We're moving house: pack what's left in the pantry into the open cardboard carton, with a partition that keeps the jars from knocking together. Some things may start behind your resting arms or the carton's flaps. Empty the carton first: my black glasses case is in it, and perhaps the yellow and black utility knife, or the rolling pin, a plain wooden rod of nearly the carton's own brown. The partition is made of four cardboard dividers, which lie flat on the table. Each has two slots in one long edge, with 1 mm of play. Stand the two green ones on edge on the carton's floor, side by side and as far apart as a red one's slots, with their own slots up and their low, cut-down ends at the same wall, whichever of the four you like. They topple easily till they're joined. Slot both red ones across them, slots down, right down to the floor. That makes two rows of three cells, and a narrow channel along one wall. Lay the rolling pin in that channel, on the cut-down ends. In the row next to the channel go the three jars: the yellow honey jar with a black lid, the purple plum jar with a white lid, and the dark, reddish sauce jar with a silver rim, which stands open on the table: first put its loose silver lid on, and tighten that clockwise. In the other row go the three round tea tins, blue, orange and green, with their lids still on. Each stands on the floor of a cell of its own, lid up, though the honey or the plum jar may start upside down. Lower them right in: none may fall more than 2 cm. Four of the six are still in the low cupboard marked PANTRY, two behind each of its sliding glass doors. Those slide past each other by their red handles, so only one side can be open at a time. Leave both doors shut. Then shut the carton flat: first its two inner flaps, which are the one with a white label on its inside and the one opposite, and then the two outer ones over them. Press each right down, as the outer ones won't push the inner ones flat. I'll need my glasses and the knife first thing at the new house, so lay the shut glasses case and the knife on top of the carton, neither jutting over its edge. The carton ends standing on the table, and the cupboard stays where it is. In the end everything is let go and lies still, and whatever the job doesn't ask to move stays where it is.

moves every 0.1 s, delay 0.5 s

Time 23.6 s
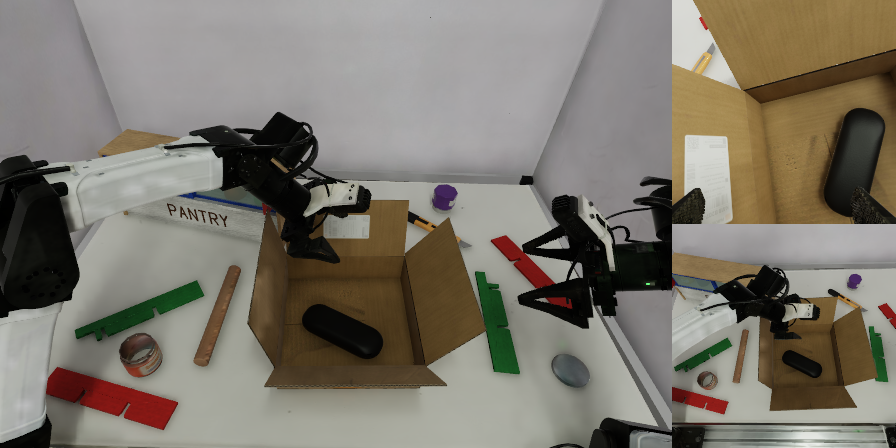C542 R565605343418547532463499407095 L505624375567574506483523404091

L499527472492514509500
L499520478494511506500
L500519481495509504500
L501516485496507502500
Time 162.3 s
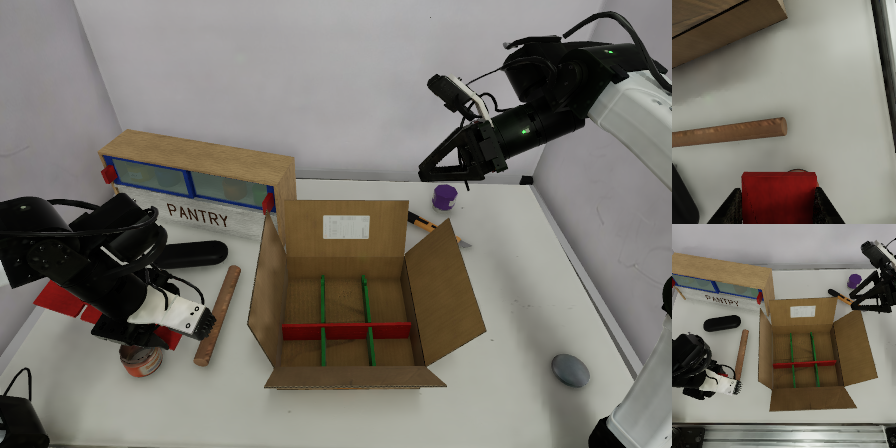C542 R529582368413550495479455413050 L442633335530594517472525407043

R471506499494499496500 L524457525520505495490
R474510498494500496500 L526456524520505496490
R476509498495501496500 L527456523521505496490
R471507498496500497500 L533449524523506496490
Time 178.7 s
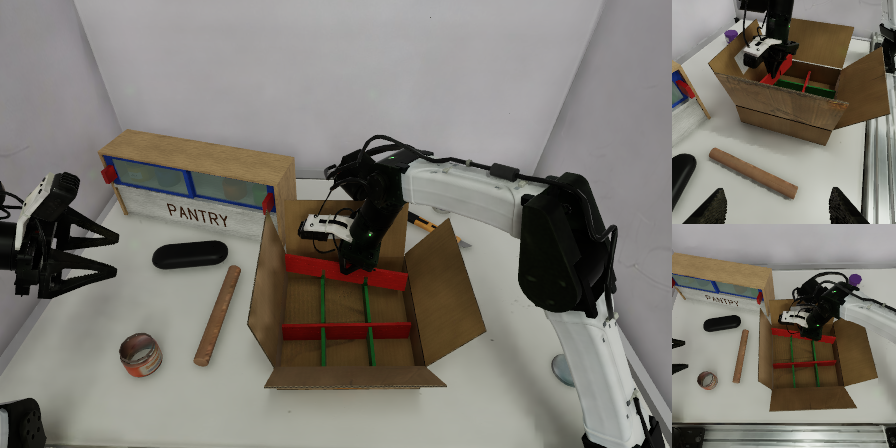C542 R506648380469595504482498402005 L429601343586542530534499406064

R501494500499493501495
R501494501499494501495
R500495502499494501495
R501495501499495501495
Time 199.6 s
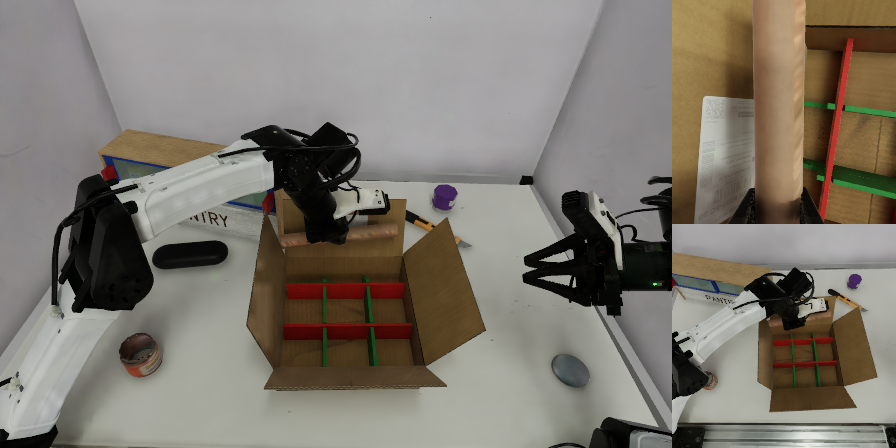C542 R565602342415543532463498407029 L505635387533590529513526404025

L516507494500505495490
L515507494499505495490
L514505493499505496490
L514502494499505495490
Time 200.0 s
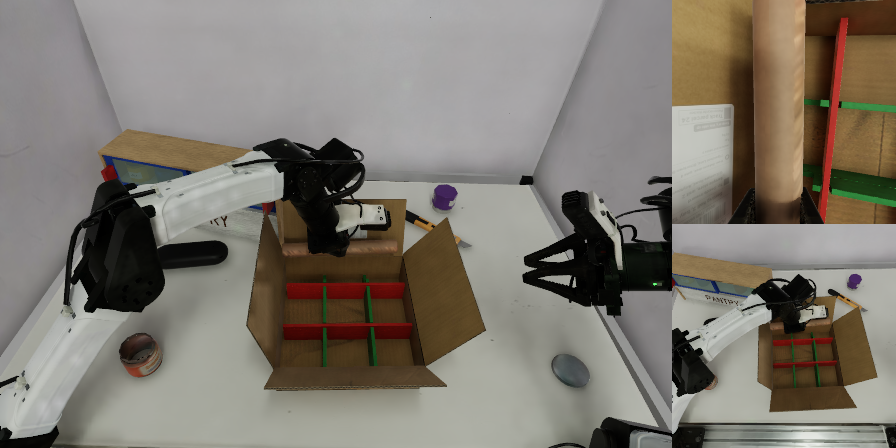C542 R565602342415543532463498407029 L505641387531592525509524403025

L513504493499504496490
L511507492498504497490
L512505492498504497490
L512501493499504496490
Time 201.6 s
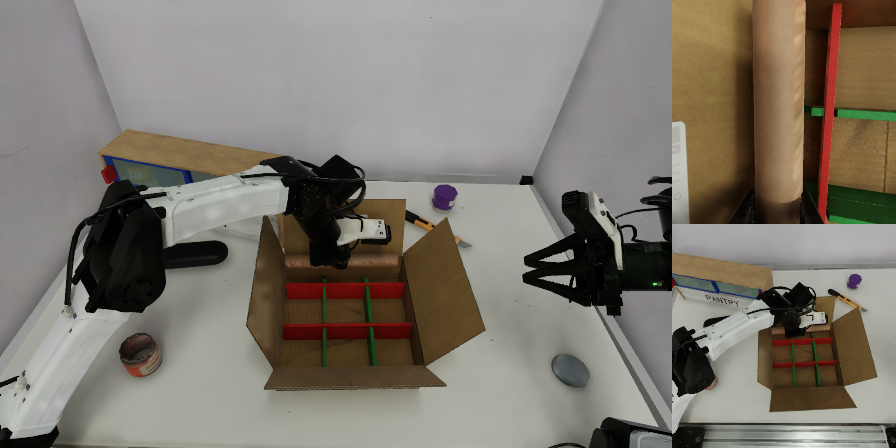C542 R565602342415543532463498407029 L506649386532592523506522403025

L500498502
L500498502
L500498501
L500498502
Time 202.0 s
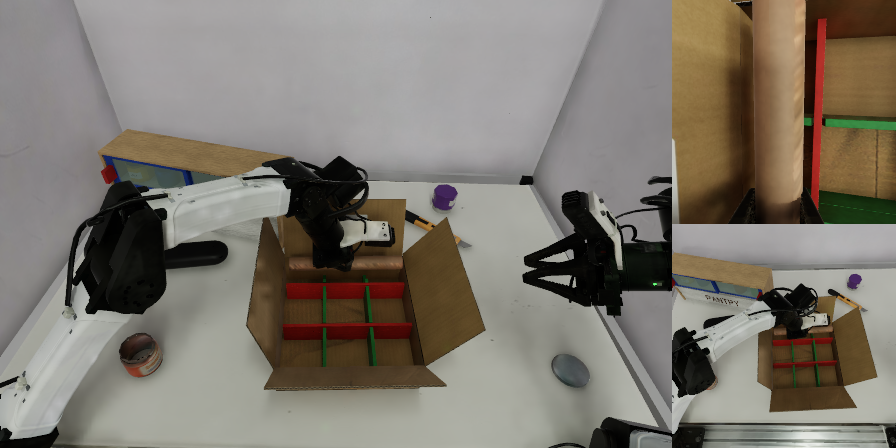C542 R565602342415543532463498407029 L508649384534592522505521402025

L500498502
L500498501
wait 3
L499504501
L499508501
L499512502499500500490
L498517501
L496521500
L494525500497501502490
L494525502497501502490
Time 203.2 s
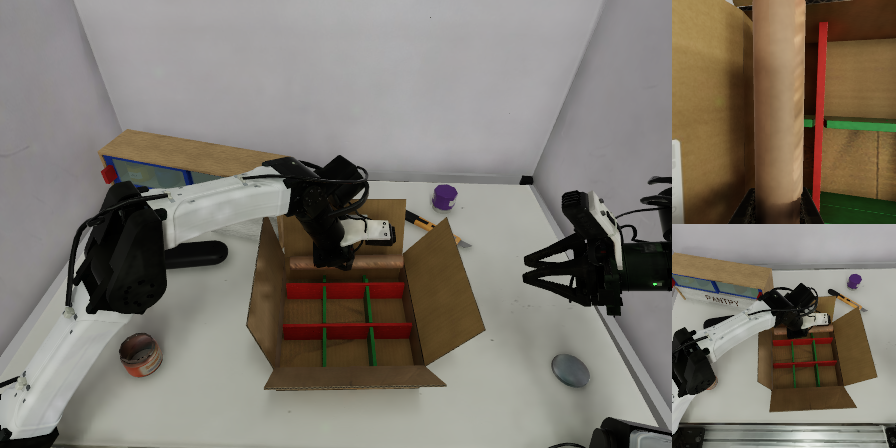C542 R565602342415543532463498407029 L508648385535591522505522403025

L495523504497501501490
L495519504
L494518503
L493518503
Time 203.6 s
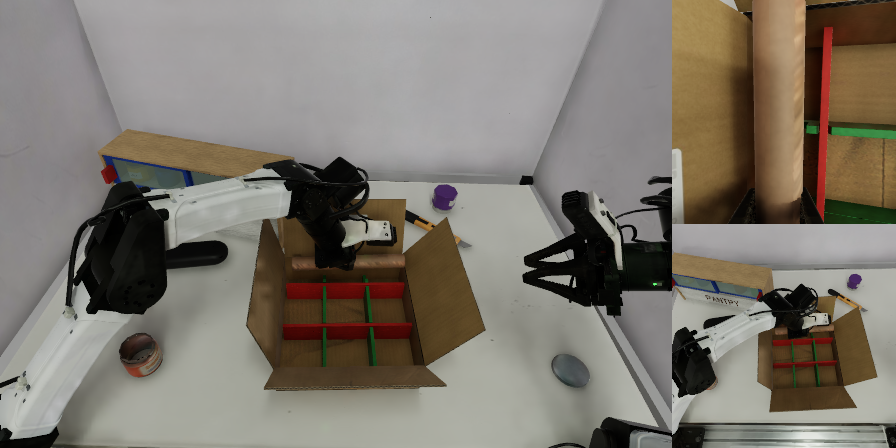C542 R565602342415543532463498407029 L509650385536591523505523403025

L493516502
L493518501
L493520500497500501490
L492520500497500502490
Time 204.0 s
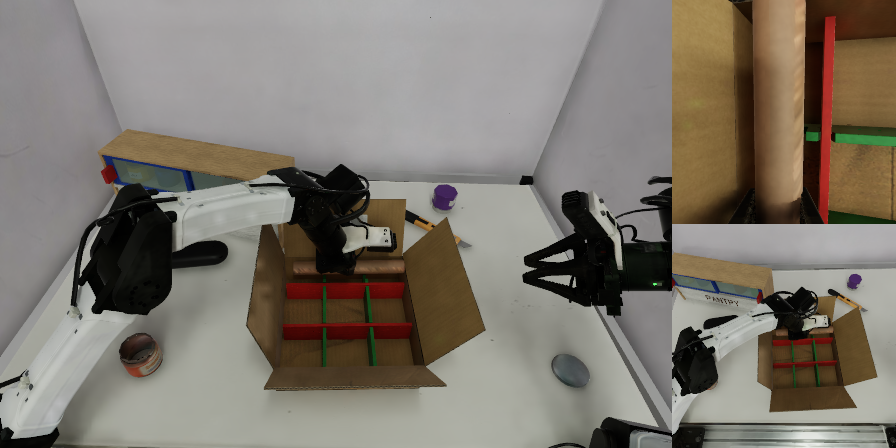C542 R565602342415543532463498407029 L510653386535591522504522403025

L492518499497500502490
L492514500497499502490
L493512500
L493511500
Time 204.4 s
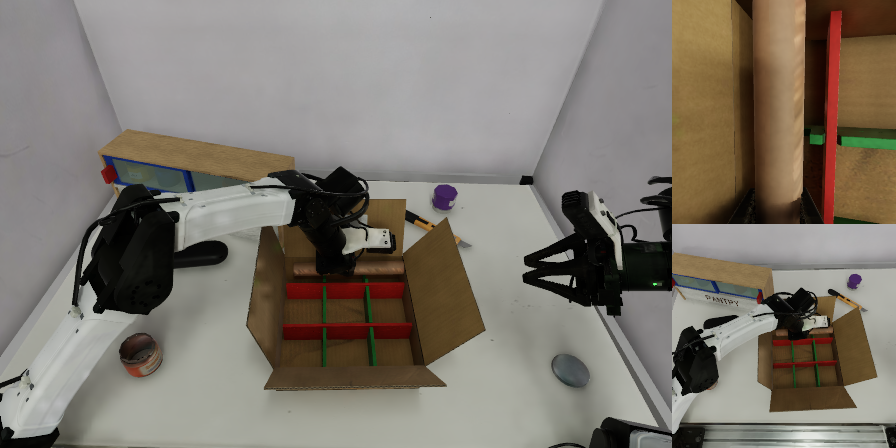C542 R565602342415543532463498407029 L510655387536591522504523403025

L493511500
L493510500
L494507500
L497504499
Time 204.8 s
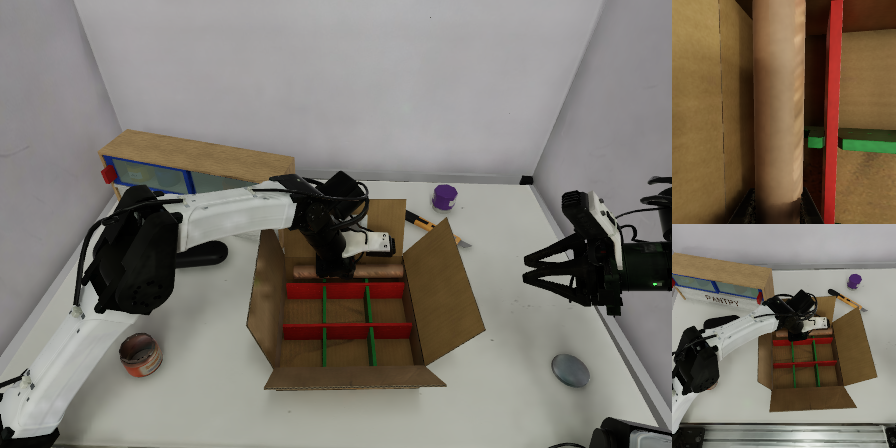C542 R565602342415543532463498407029 L510657386535591522504522403025

hold
hold
hold
hold
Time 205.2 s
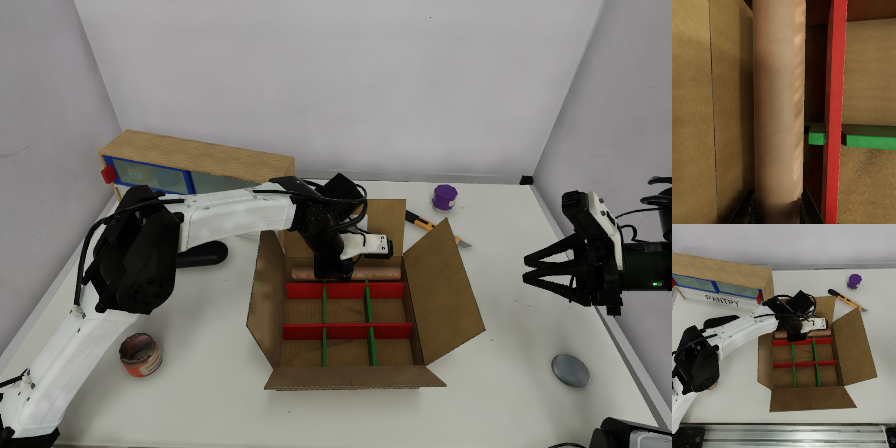C542 R565602342415543532463498407029 L508659386534592521504521402025

hold
L500499500500500499514
L500499500500500499506
L500498500500500499505
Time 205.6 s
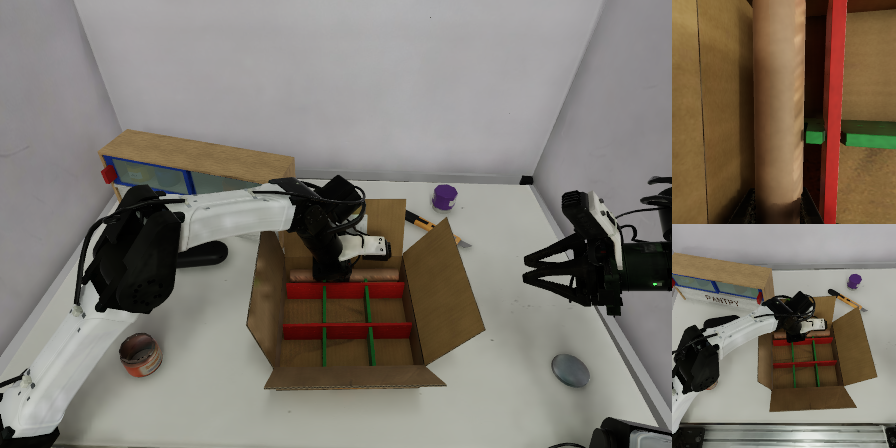C542 R565602342415543532463498407029 L508660386534592520504520402025

L500499500
hold
hold
R504508504493504497540 L497493498499500501500
R509517507487509495540 L494486497498500503500
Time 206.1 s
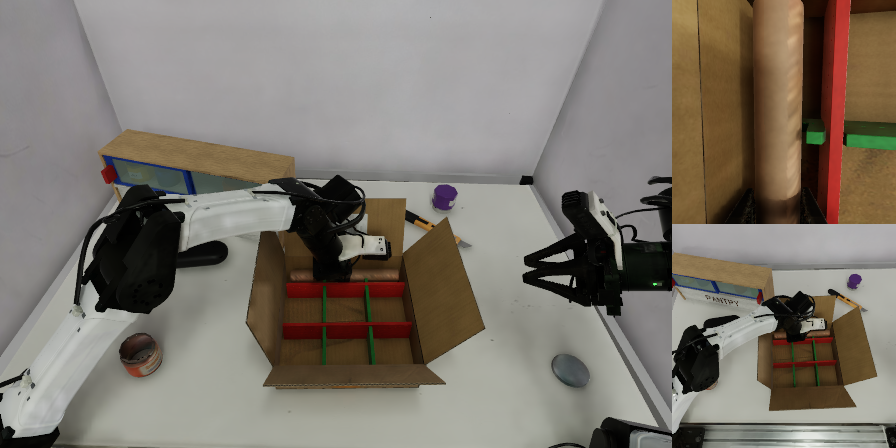C542 R565602342415543532463498407029 L508660386534592520504520402028

R514526510481513492540 L494478497498500503500
R517531511478516491518 L493469497498500503500
R519534512476517491512 L494464496
R520535511476518491500 L496463494
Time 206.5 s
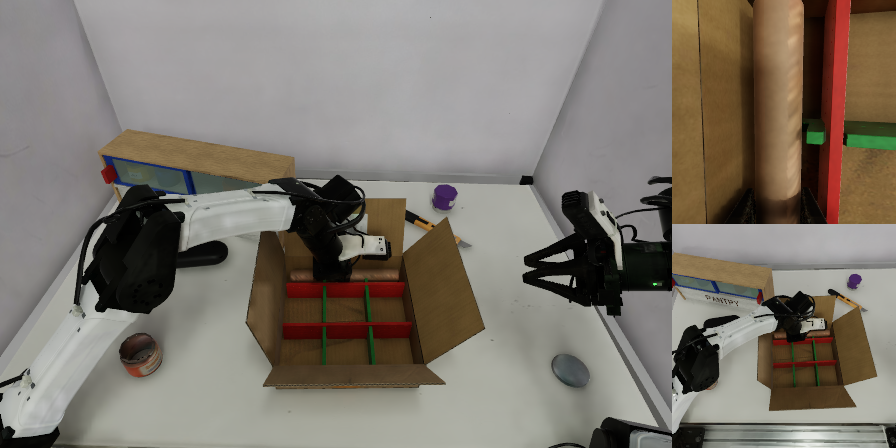C542 R565602342416543532463498407043 L508660386534592520504520402028

R522534510477518491500 L496460491499501501500
R523534509478519490500 L497457490499501500500
R524534508478520490500 L494453490498502497500
R524532507479520489500 L491447491498502495500
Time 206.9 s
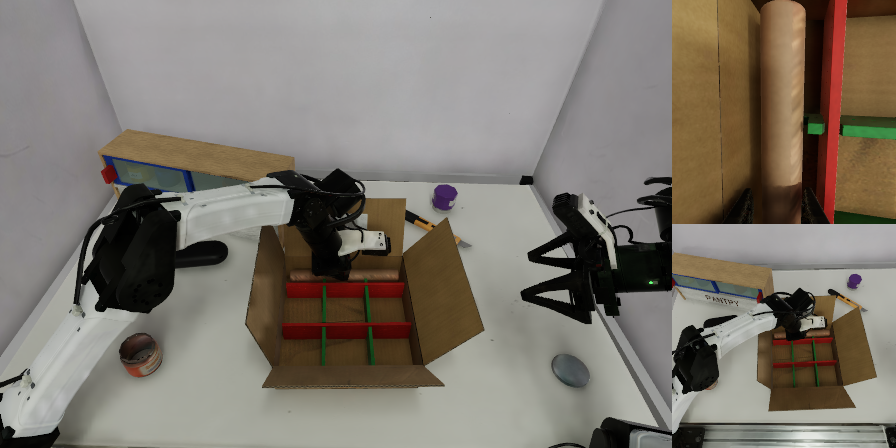C542 R568609344423554533452484414085 L507655387533592519505519402030

R525531506480521489500 L485442492498503493500
R526531505480521489500 L480432495499503490500
R520523504486516491500 L485437496501503491500
R520521503487516491500 L483438495501503490500
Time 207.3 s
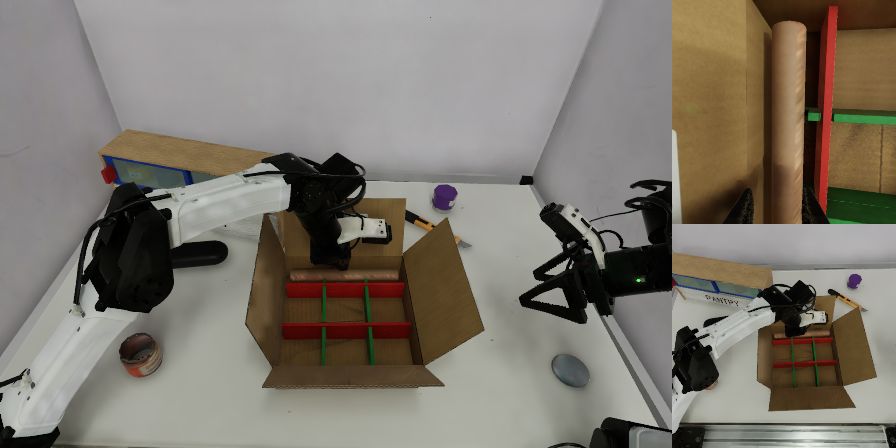C542 R573617346431566530440471426085 L507648386533593518504518402030

R520521503488516491500 L480444491499504491500
R519519502489515492500 L481453489498504492500
R519520502489515492500 L473453489498504492500
R520519502489516491500 L469453488498503491500
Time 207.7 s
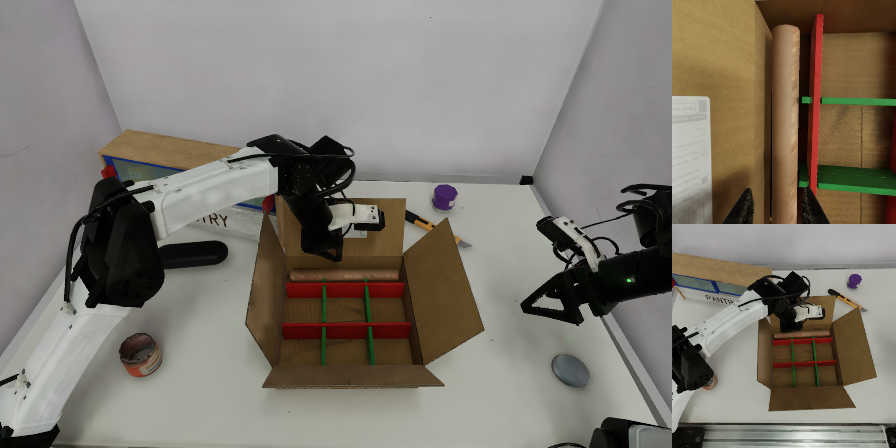C542 R578626347442577527426464443085 L503640386537592514505513401030

R520519501489516491500 L468454486498504491500
R521519500489516490500 L465453486499503490500
R521519500489516490500 L464454485499503490500
R522519500489516490500 L463458483498503491500
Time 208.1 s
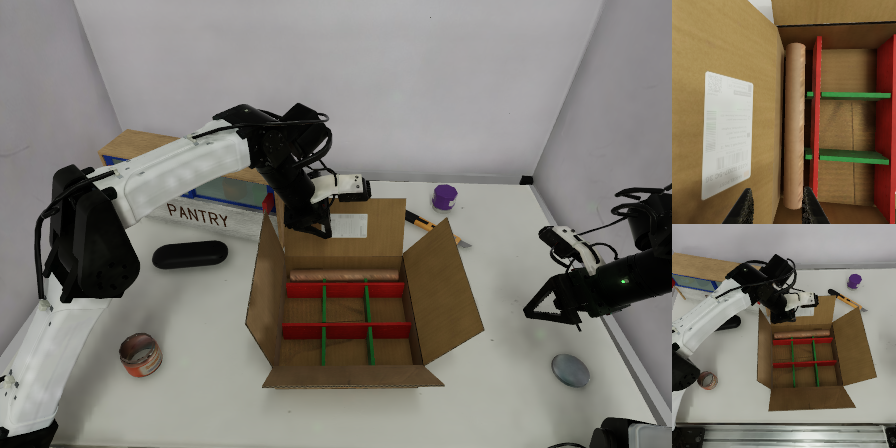C542 R583632347452584524416463459085 L497626387546588514506513401030

R522519499489517490500 L463460483499503490500
R523518499490517489500 L462465480498503491500
R523517498490517489500 L460469477497503491500
R524517498491517489500 L461469475498503491500
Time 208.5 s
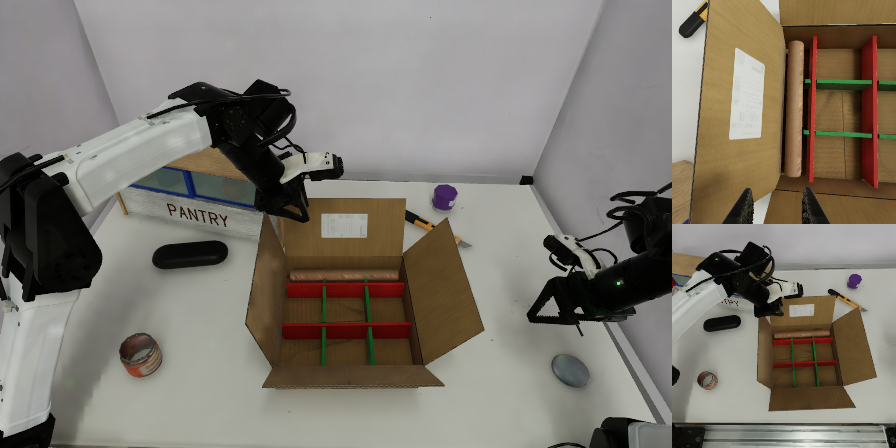C542 R588636347461590520410466474085 L486616386553584512507509401030

R524517498491517488500 L461471472498503490500
R524517497491517488500 L462474470498503490500
R524516497492517488500 L463476467498502490500
R524516497492517488500 L465477465498502489500
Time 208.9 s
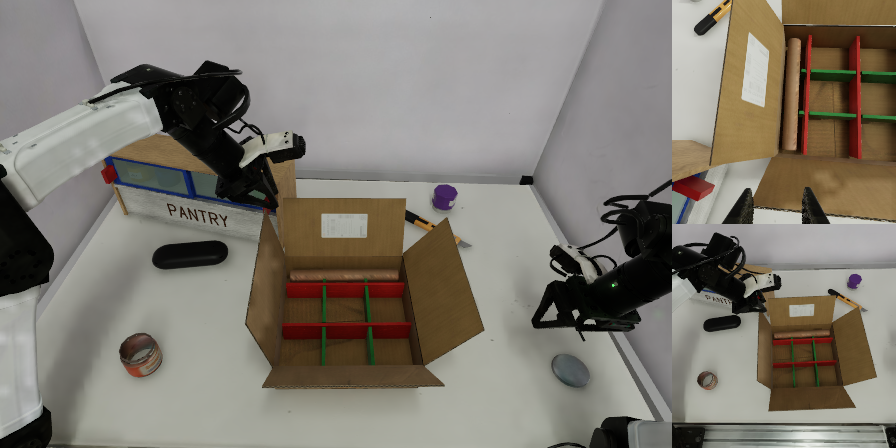C542 R592641346469594515405470488085 L475609385559580512510507401031

R524515496493517488500 L466480464498502489500
R523515497494516488500 L468481461498501488500
R522515498495515488500 L469483460499501487500
R521514499495514488500 L471485458499501487500
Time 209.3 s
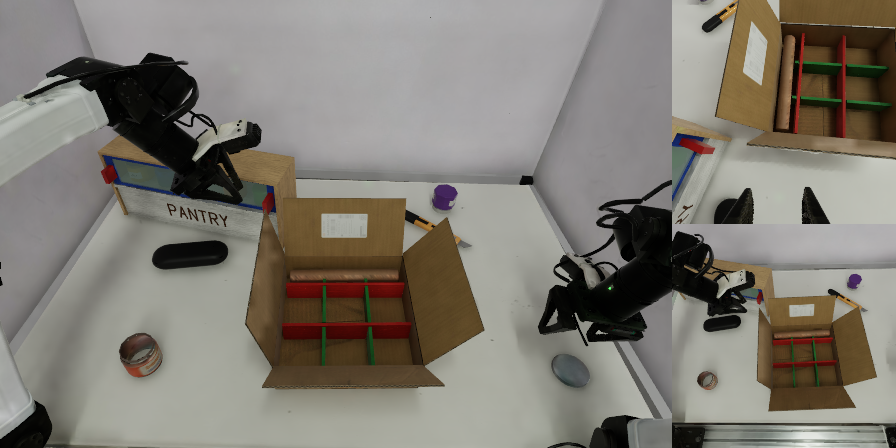C542 R597645345478597510403478504085 L461604380565575512512505401031

R520516501496512489500 L474486456500500486500
R518519502498510490500 L476488454500500485500
R516520502499509491500 L478490454500499485500
R512521499499506493500 L482492455501498485500
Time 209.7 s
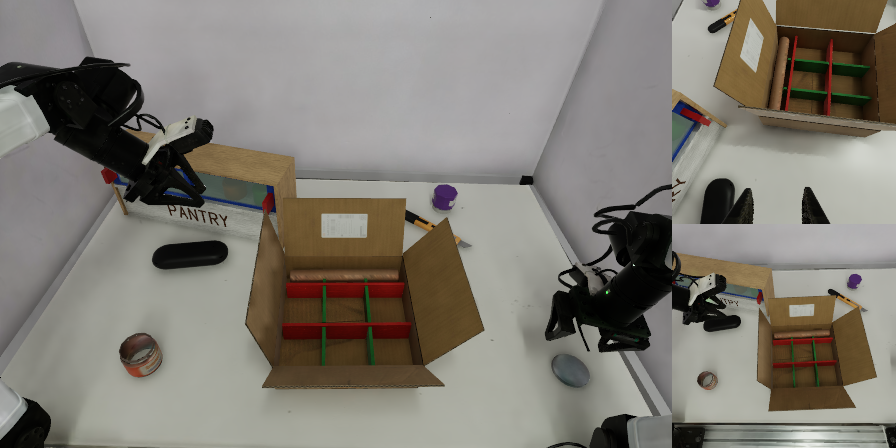C542 R602650344489599505403488520085 L447600372572568514517502402031

R509520499498504495500 L488494459501498485500
R506519497498502496500 L492496463501499486500
R506516498498502497500 L496494470501500488500
R506510499499502496500 L498496476500500490500
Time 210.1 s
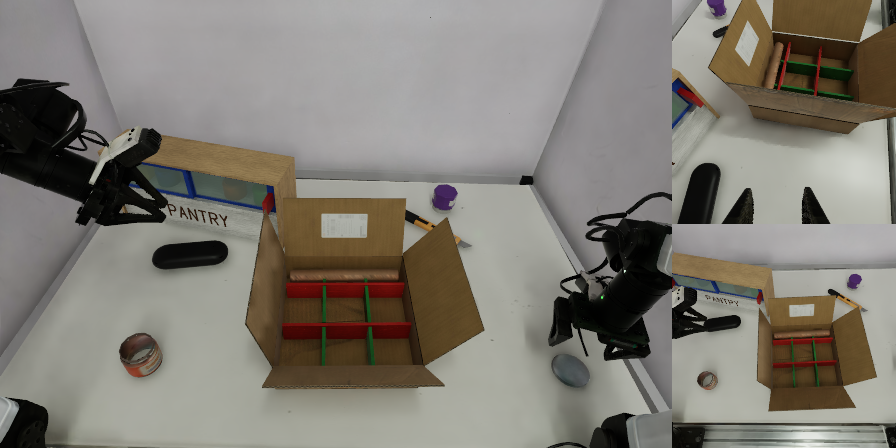C542 R605655343494600502404494528085 L436599361578559519523501403031

R506505501500502496500 L500498479499500492500
R506502501500502496500 L500499481498500493500
R506501500500501496500 L500499483498499494500
R506501499500501496500 L500498484498499494500
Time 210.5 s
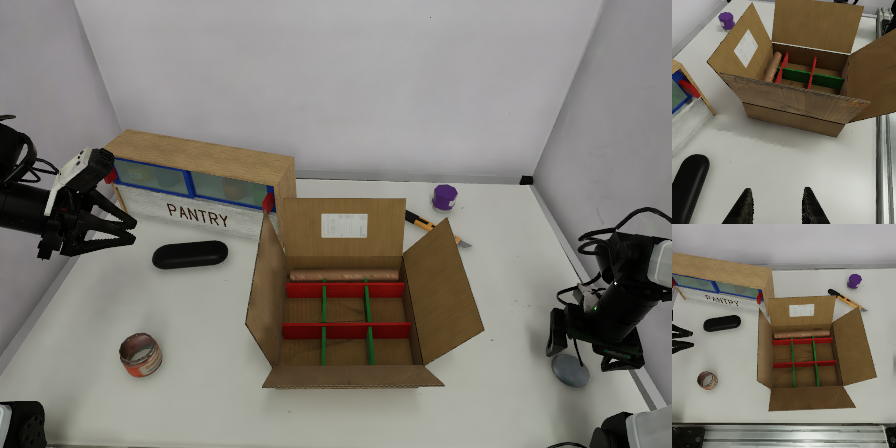C542 R605660342495600499405496530085 L431599352582551525529501404031

R506501499499501496500 L501499484498499494500
R505501499499501497500 L501498485498500495500
R504500500 L502498487498500495500
L503497489498501495500
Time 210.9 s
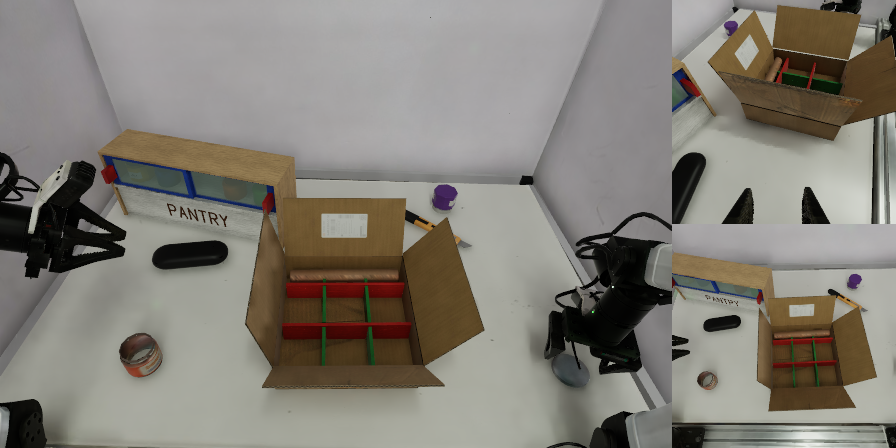C542 R605662342495600500405496530085 L429601348584546529532502405031

L504496491497502496500
L505495492498502496500
L505494493498502496500
L505494493497502496500
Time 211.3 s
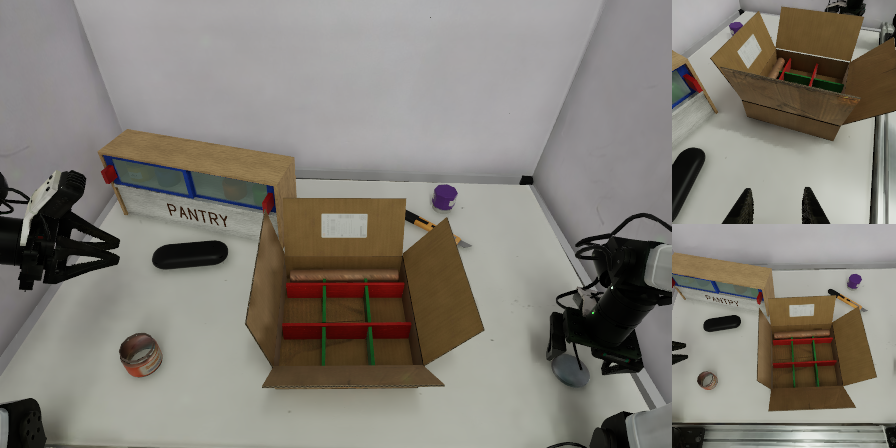C542 R606662342498600499405498531085 L428602346583545532535502406031

L504495493498502497500
L503496495498501498500
L502496497
L501496499
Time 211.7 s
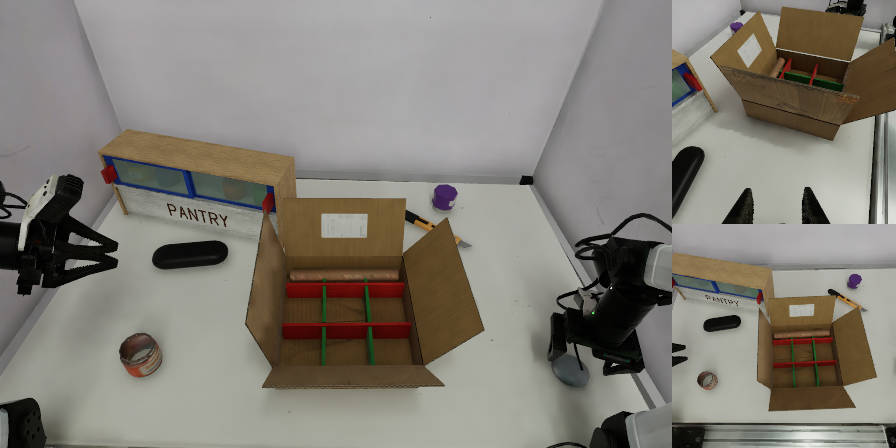C542 R607662342499600498405499531085 L428603345584544532535502407031

L501497500
L500497501
L500497501
L500497501
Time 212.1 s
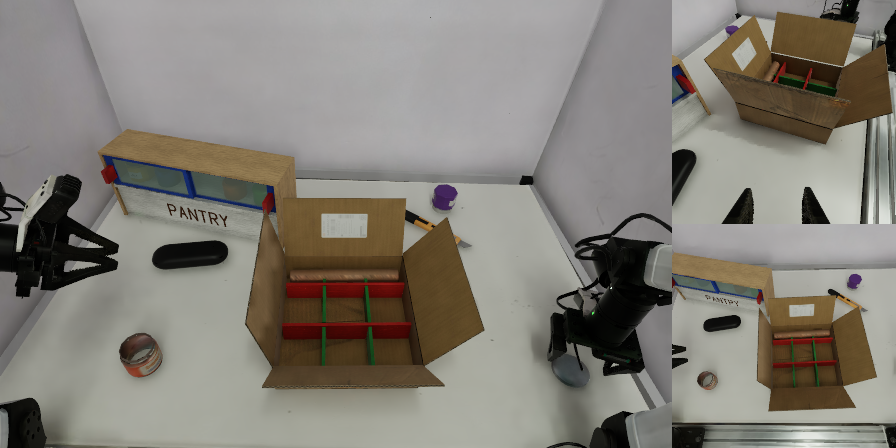C542 R607662342499600498405499531085 L428602344585543530534498406031

hold
hold
hold
hold
hold
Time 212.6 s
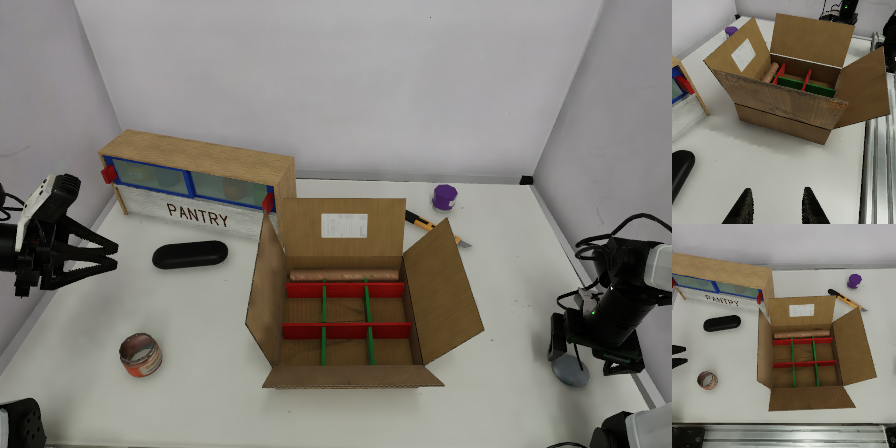C542 R607663342499600498405499531085 L429601343585542531534499406031

R500505504502499499500
R501509506503498498500
R501510507503497498500
R500512501
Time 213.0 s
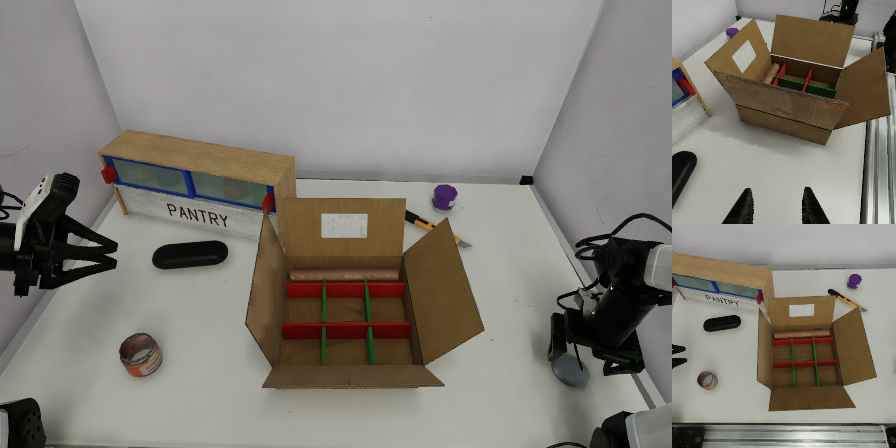C542 R607663342499600498405499531085 L429601343585542531534499406031

R498514494499498500500
R497515490497498500500
R497513490496498500500
R497513491497498500500
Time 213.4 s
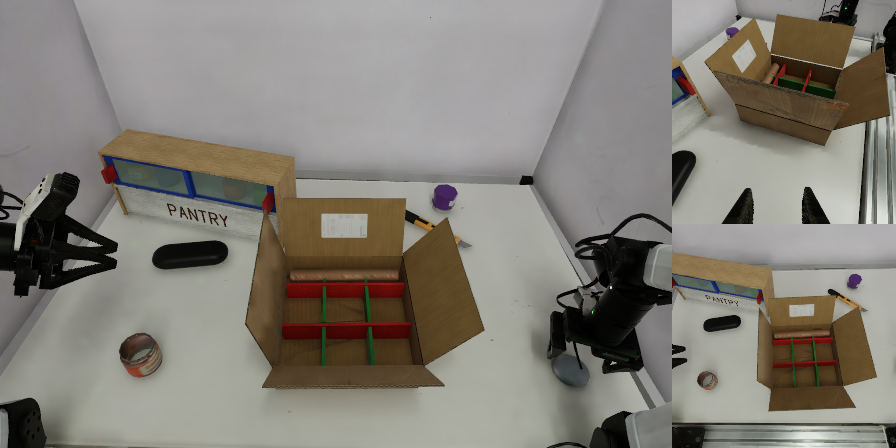C542 R607663344499600500405499531085 L429601343585542531535498406031

R498512492
R498512492
R498511493
R498509493
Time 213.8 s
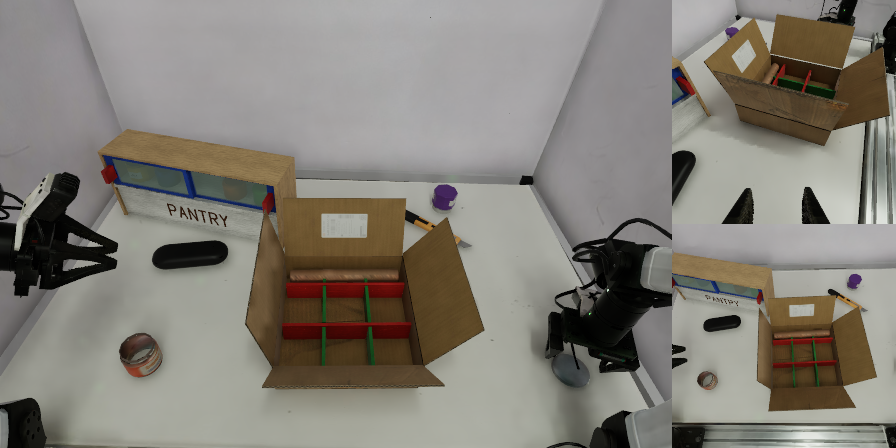C542 R607665344499600501405499531085 L429601343585542531535498406031

R498508493
R498507492
R497507491
R497507491498498500500
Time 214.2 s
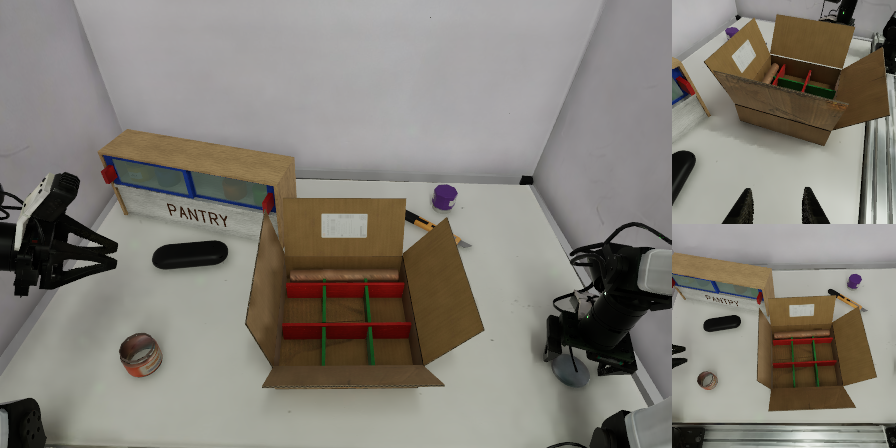C542 R607667344499600501405499531085 L429601343585542531535498406031

R498505492
R499503495
R499503495
R498503495
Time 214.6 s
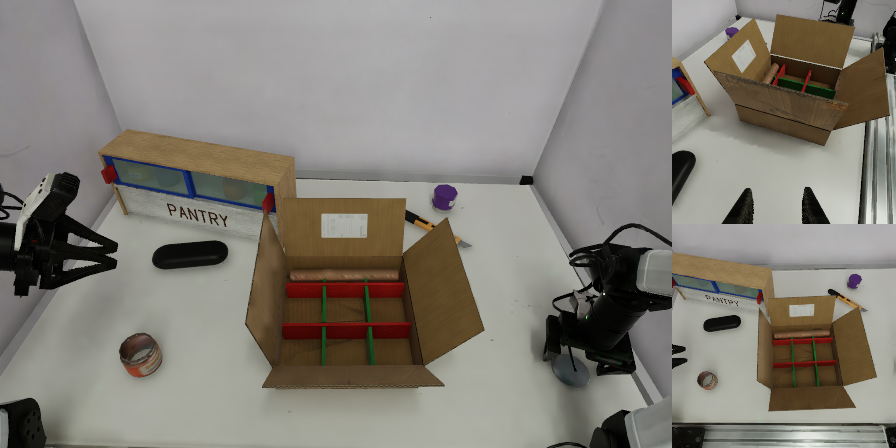C542 R607668344499600501405499531085 L429601343585542531535498406031

R498503495
R499503495
R499503496
R499503496
R499503496
R499503496
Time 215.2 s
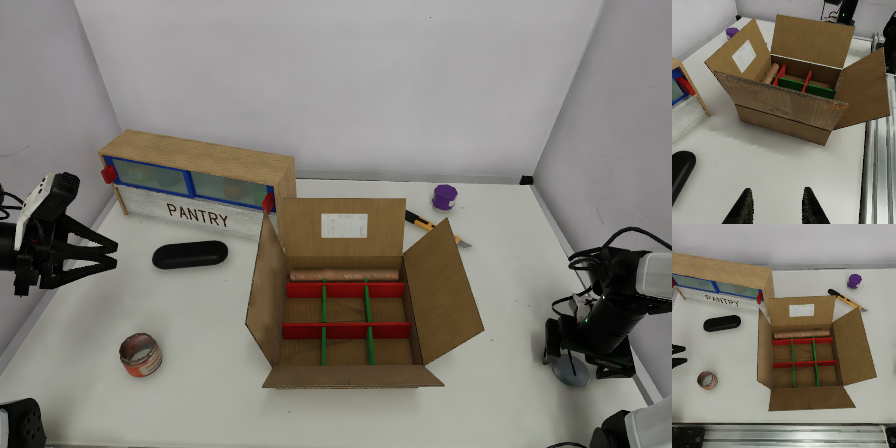C542 R607668344499600501405499531085 L429601343585542531535498406031

R499503496
R499503496498499500460
R499503496498499500460
R498503496498499501460
R498501496498499501460
R497501496498499501460
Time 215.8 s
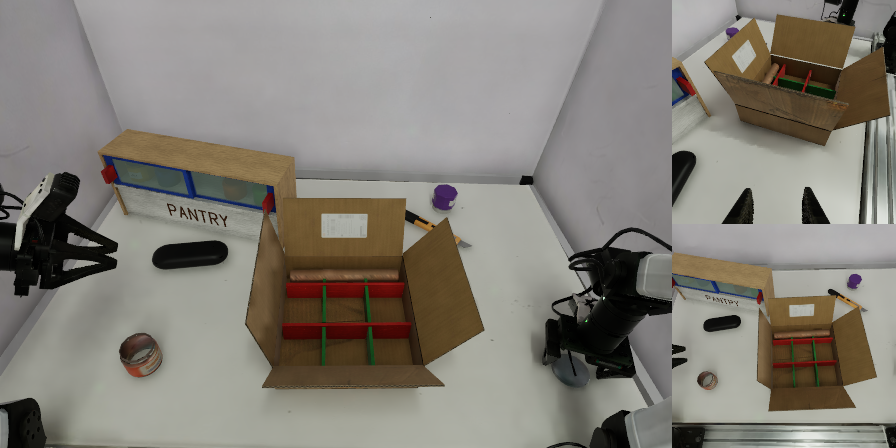C542 R607668344499600501405499531085 L429601343585542531535498406031

R497501496498499501460
R497501496
R497501496
R497502496
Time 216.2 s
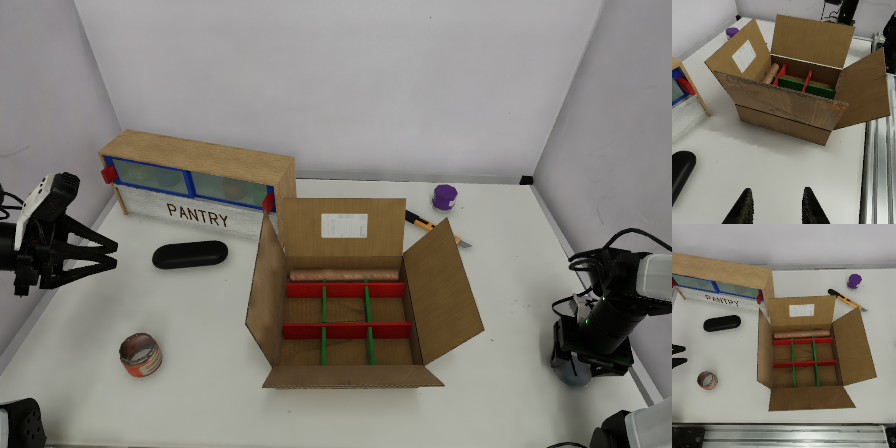C542 R608669343500600501405500530060 L429601343585542531535498406031

R497501496
R497501496
R497501496
R497502496
R497501496
R497501496
R497501496
R497501496
R497501496
R497502496
R495485488494500502490
R492468480491500503490
R490449493494502503490
R491432515501505501490
R487429536507507500490
R482434543508510500490
R475441542508511501490
R471446543507512502490
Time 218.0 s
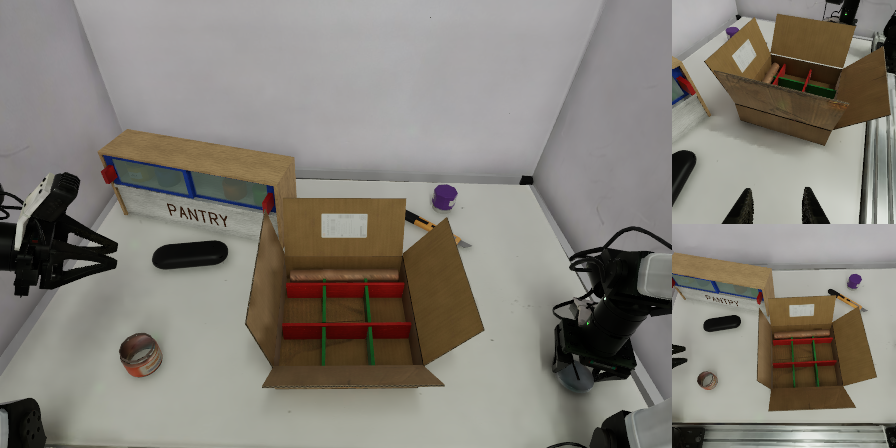C542 R606664339499600495405500530060 L429601343585542531535498406031

R466448541508513503490
R463448541508514504490
R458449538508514506490
R456450536508514506490
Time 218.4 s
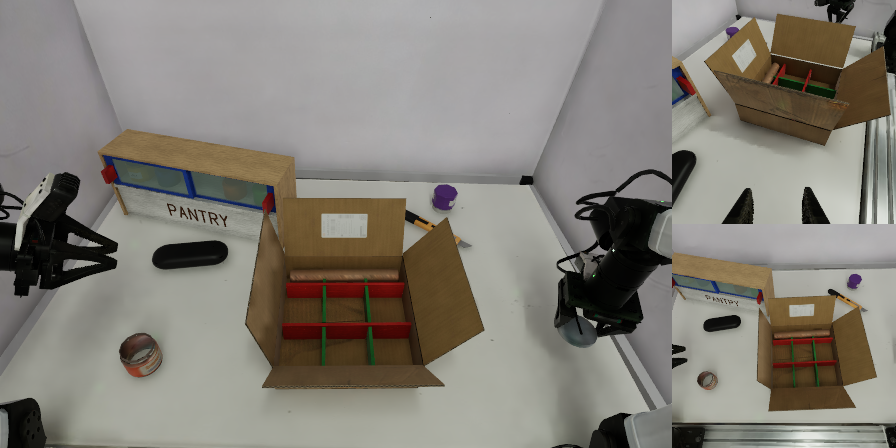C542 R602644354500600507405498532060 L429601343585542531535498406031

R451454532507514508490
R447455528507514508490
R450462521505514508490
R454468514503513508490
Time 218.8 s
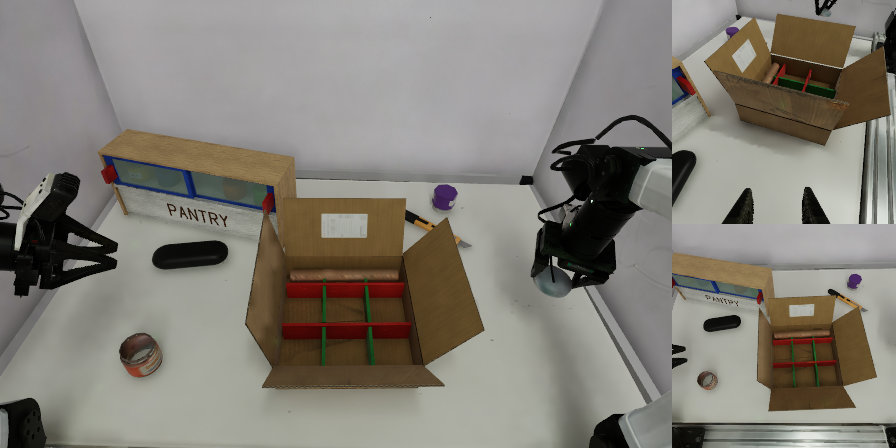C542 R593632367499599515407493537060 L429601343585542531535498406031

R459473510502513507490
R473479506501511505490
R471482504500510505490
R468484502500510505490
